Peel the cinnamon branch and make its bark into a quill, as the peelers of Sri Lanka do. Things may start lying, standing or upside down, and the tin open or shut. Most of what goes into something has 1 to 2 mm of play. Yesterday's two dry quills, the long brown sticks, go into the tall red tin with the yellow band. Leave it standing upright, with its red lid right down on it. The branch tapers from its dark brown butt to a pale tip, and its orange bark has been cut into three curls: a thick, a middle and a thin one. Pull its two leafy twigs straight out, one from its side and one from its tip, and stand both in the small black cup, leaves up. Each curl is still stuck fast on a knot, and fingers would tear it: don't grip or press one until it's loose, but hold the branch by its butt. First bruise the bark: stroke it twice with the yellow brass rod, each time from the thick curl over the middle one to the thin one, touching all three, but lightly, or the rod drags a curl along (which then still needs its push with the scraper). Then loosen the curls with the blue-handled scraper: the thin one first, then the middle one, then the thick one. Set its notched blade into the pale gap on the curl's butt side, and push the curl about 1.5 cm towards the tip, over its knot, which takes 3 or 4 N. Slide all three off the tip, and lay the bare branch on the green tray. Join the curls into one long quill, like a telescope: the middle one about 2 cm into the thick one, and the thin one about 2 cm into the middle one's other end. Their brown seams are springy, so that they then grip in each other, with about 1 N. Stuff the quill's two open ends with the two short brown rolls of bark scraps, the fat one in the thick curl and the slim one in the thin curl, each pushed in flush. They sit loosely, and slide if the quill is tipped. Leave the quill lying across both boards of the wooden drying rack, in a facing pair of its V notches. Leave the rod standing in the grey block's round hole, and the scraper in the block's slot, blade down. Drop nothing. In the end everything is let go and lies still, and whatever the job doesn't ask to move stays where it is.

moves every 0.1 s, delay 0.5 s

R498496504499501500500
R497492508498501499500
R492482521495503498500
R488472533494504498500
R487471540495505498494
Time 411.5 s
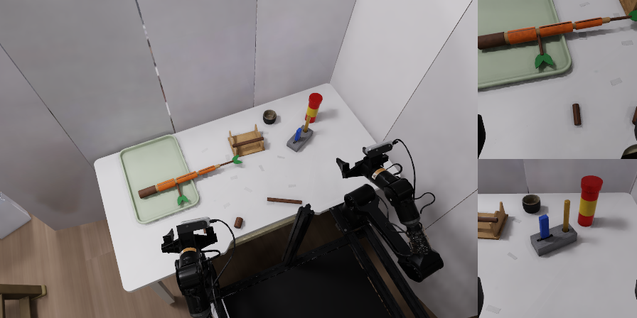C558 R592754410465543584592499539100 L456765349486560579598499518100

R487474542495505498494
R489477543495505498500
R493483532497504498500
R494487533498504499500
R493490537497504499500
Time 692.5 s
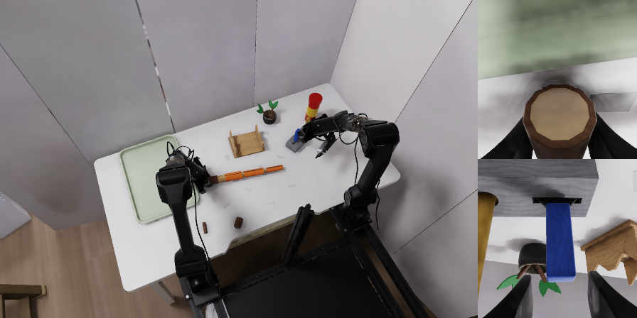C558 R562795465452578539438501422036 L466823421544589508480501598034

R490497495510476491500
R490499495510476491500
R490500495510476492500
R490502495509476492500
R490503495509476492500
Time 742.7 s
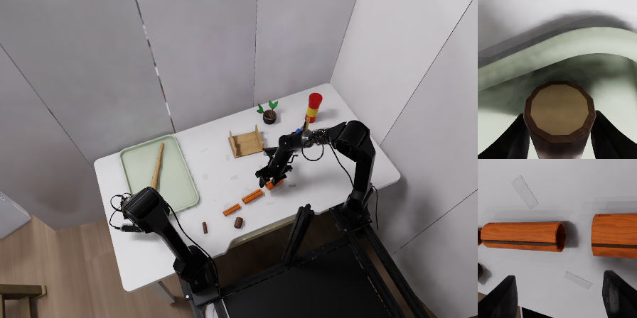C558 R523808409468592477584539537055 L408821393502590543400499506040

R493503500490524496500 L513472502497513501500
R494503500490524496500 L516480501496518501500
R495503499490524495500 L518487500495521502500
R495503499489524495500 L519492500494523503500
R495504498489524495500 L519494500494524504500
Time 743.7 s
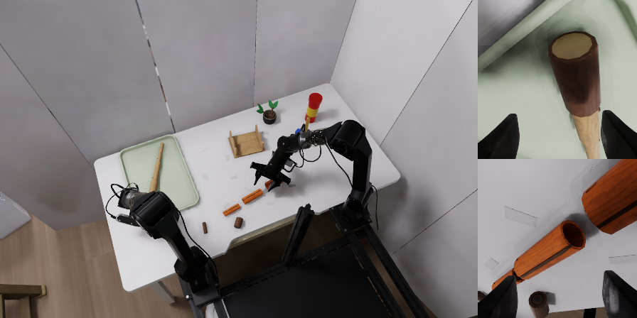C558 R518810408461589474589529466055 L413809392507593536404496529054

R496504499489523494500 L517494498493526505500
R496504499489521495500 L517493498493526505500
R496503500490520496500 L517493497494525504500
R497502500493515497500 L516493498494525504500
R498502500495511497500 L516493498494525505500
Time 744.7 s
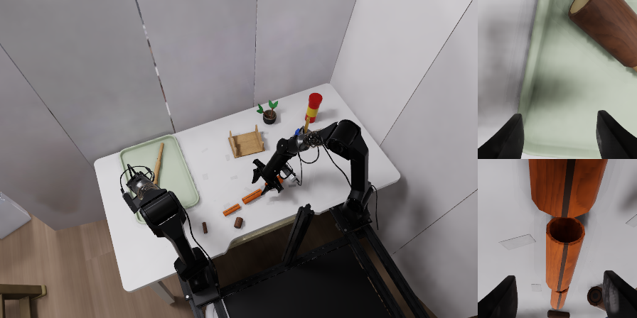C558 R515813407457587474557503418055 L425805390513598515441495581047

L508495499496514503500
L506496499497511502500
L505496499497509502500
L504497500498507501500
L503497500499505501500
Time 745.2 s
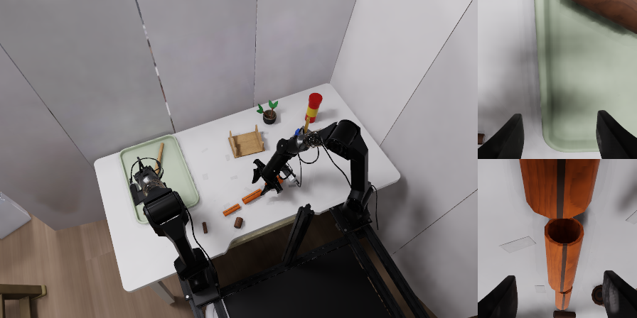C558 R515813407457586474554501416055 L429804389511599506463498593047

L502497500499504501500
L502497500499503501500
L502498500499503501500
L502498500499503500500
L502499500499503500500
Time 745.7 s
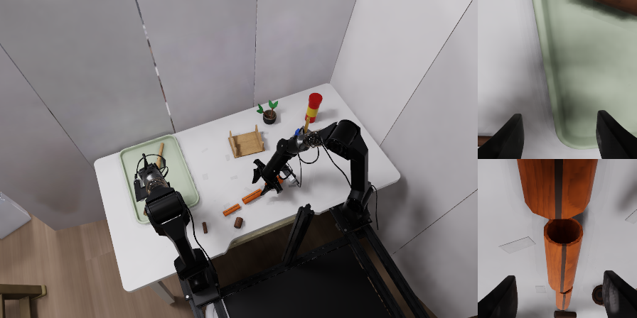C558 R515813407457586474553501415055 L431803388509600502473500596047

L502499500
L502499500
L502499500
L502499500
L501498500
hold
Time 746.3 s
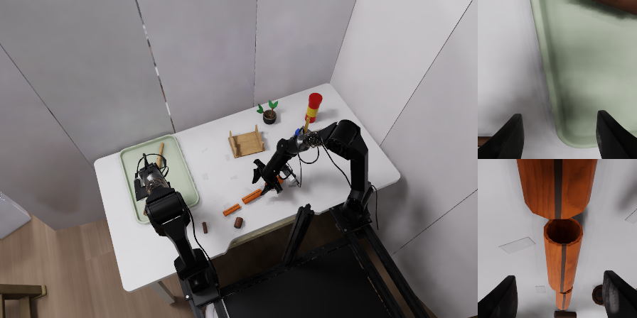C558 R515813407457586474553501415055 L431803388508600503474500597047

hold
hold
hold
R499504498 L502500500500502500500
R499508497 L503501501500504500500
R497514495500501500494 L507502503501510500500
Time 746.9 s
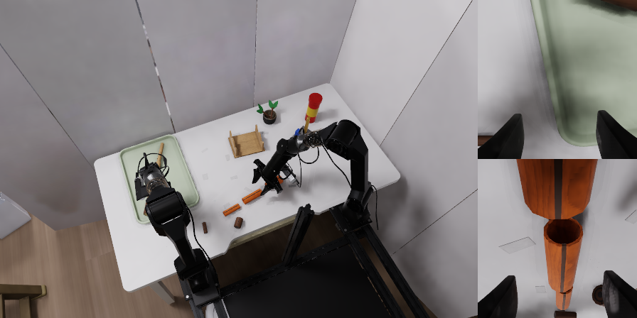C558 R515813407457586474553501415055 L431802388509600502476500597047

R495519493500500500494 L510503504502514500500
R492520492501499500495 L514504505503519500500
R490520492 L516506505503522501500
R491515494 L518507504503524500500
R492510497 L518507504504524500500
R494504499 L518507504504524500500
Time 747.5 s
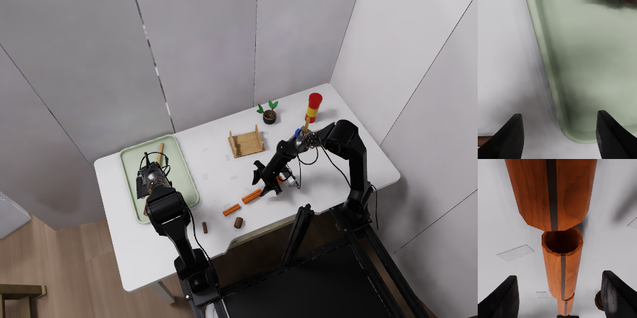C558 R515816407457587475551500414051 L432802389509600502483500598047

R495500501 L519507504504523500500
R496500500 L519506504505523500500
R497500500 L519506504505523500500
R497500501 L519506503505523500500
R497500501 L519505503505524500500
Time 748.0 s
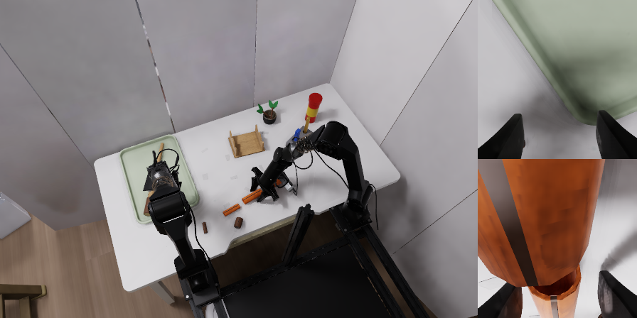C558 R513823404458587474550499414048 L438804390509600502515497599047

R497500501 L519505502505523500500
R497500500 L519505502504523500500
R497500500 L519506502505523501500
R497500501 L519506502505523501500
R498500500 L519506501505524500500
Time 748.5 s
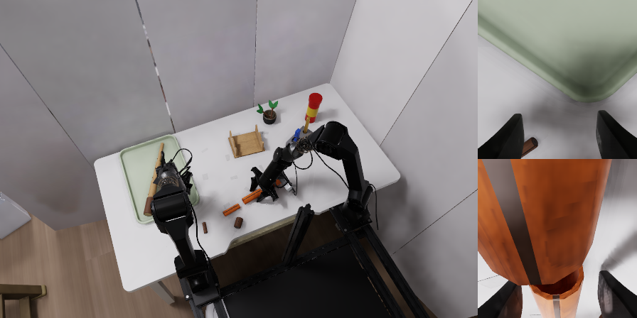C558 R513823404457587475550499414048 L445806392510599504548492587047

R498500500 L519505501505524500500
R498500500 L519505500505523500500
R498500500 L519505500505523501500
R498500500 L518505499505523501500
R498500500 L518505499505523501500
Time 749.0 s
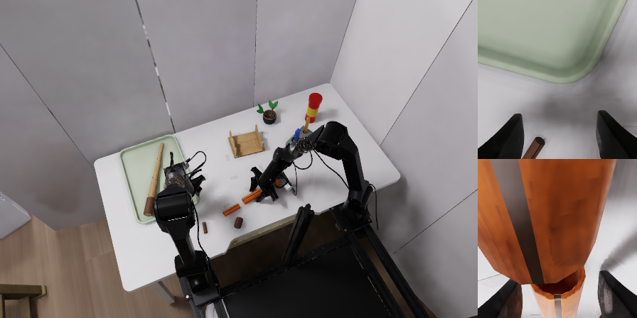C558 R512823404457587475551500414048 L452807393511599506575488565047

L518505499505523501500
L518505498505523501500
L518505498505523501500
L517505497505523501500
L517504497505523500500
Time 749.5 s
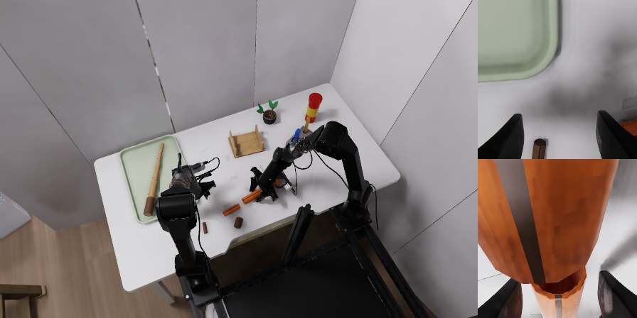C558 R512823404457587475551500414048 L458808393512599507592486538047

L517504497506523500500
L517504497506523501500
L517505496506523501500
L517505496505523501500
L516505495505523501500
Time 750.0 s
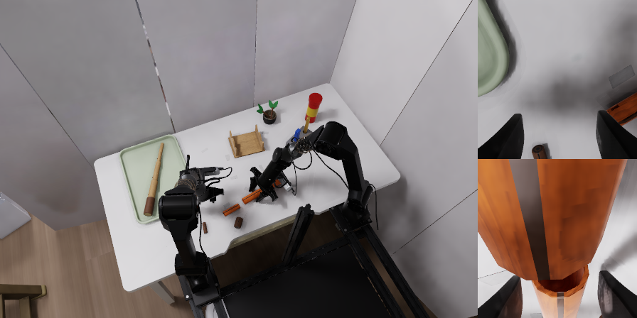C558 R512823404457587475552501414048 L465810392514599508599486503047

L516504495505522501500
L516505494506522501500
L515505494506522501500
L515505494506523502500
L510503496504515501500
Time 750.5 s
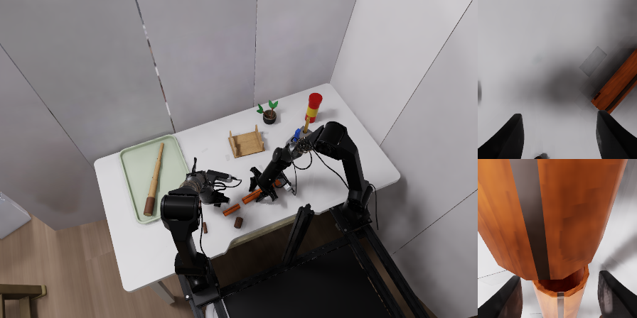C558 R512823404457587475552501414048 L472811391516598509593488465047

L509503496504513501500
L508503495503512501500
L509503495503513501500
L509503495503513500500
L509503495504513500500
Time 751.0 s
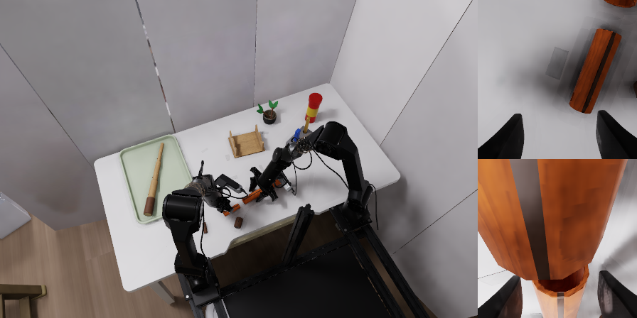C558 R512823404457587475552501414048 L478813389518598510576493435047

L507503495503510500500
L506503496503507500500
L504502497502505500500
L503502498501503500500
L501502498
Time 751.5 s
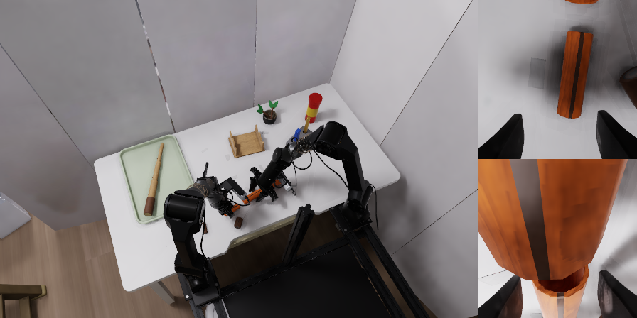C558 R512823404457587475552501414048 L481813388518598510563496422047

L501502498
L500502498
L500502498
L500502499
L500502498
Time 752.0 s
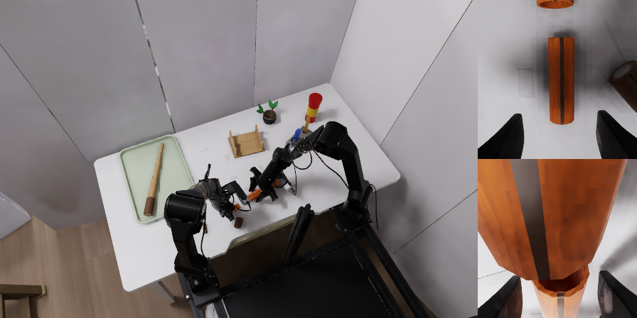C558 R512823404457587475552501414048 L483814387519598511552499415047

L500502498
L500502499
L500502498
L500502498
L500502498
L500502498
L500502498
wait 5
R500500500500500500470 L501502501
R500500499500499500470 L502505501
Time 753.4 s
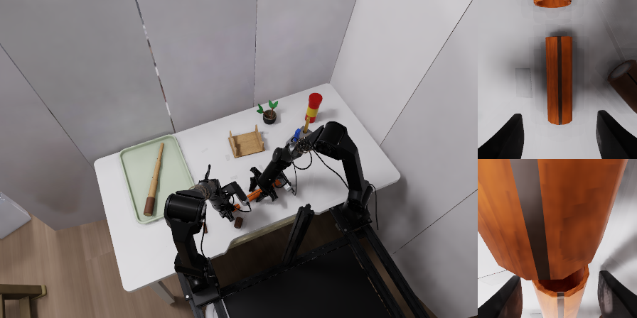C558 R512823404457587475552501414048 L484814387519597511552499415047

R500500500500500501483 L503512502500500500495
R500500500501500500492 L504517502500500500495
R501500500500500500492 L503517501
R501500500500501500492 L503516500
L503514500
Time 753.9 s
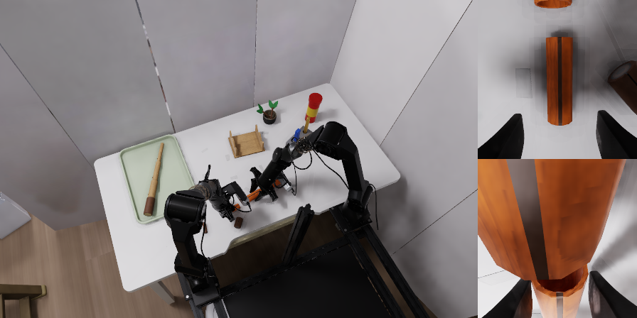C558 R512823404457587475552500414036 L484814387520597511552499415047

L503513500
L502512500499501500500
L502511500
L501511499
L501512499
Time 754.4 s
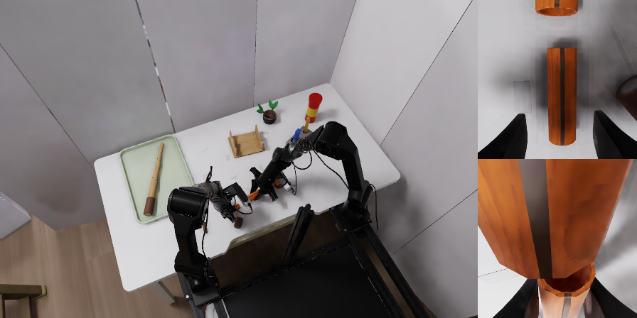C558 R512823404457587475553501415027 L485819388520597513553500415043

L501509498
L500507498
L500504498
L500504498
L500504497
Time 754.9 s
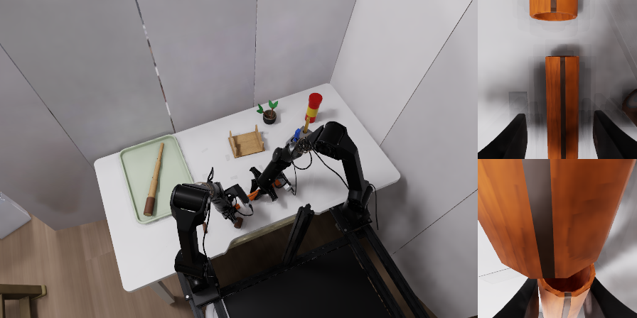C558 R511823404457586475552501415027 L486822389521597513552500415043

L499504497
L499504498
L499504498
L499504498
L499504498
L499504498
L499504498
L499503498
L499502498
L500502499
hold
L500501499499501501469
